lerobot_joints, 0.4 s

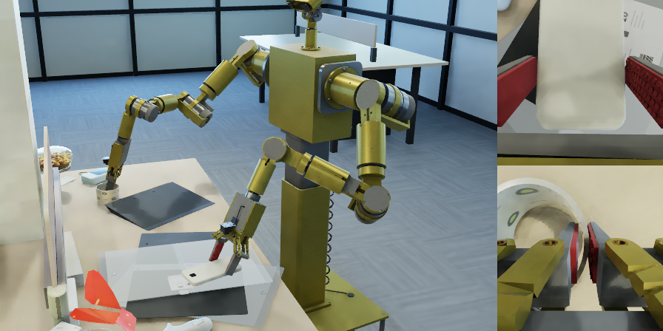R joints -41 92 -137 59 15 -92 -106, 657 -337 38, 26 -19 -95, -58 -82 1, 7. L joints -114 -58 127 -115 -19 92 -48, 572 457 81, 49 5 -87, 10 -100 0, 74. Torso joints 173. Base. Camera 1152 1707 872, -44 -83 -34, -88 47 0
{"right_j1.pos": -40.6, "right_j2.pos": 91.7, "right_j3.pos": -137.4, "right_j4.pos": 58.9, "right_j5.pos": 15.2, "right_j6.pos": -92.1, "right_j7.pos": -105.8, "right_grip.pos": 9, "left_j1.pos": -113.7, "left_j2.pos": -58.3, "left_j3.pos": 127.1, "left_j4.pos": -115.3, "left_j5.pos": -18.8, "left_j6.pos": 92.1, "left_j7.pos": -48.3, "left_grip.pos": 89, "t1.pos": 173.3, "forward.pos": 0.0, "left.pos": 0.0, "turn_left.pos": 0.0}

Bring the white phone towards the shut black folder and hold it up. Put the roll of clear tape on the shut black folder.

{"right_j1.pos": -40.2, "right_j2.pos": 91.7, "right_j3.pos": -137.3, "right_j4.pos": 59.4, "right_j5.pos": 15.4, "right_j6.pos": -93.0, "right_j7.pos": -105.8, "right_grip.pos": 0, "left_j1.pos": -113.8, "left_j2.pos": -58.3, "left_j3.pos": 127.4, "left_j4.pos": -115.3, "left_j5.pos": -19.1, "left_j6.pos": 92.0, "left_j7.pos": -47.7, "left_grip.pos": 72, "t1.pos": 173.3, "forward.pos": -0.1, "left.pos": 0.2, "turn_left.pos": 0.0}
